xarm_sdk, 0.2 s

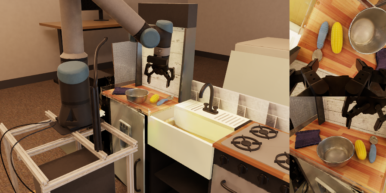R 420 -40 78, 2 14 -99, -50 86 12, 85. Camera -440 -933 472, 61 71 -35, 76 -65 0
arm.set_servo_cartesian([420.2, -39.6, 77.6, 173.4, 5.2, -150.3])
arm.set_gripper_position(849)

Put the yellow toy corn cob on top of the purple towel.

arm.set_servo_cartesian([417.7, -38.7, 75.0, 173.0, 5.0, -150.7])
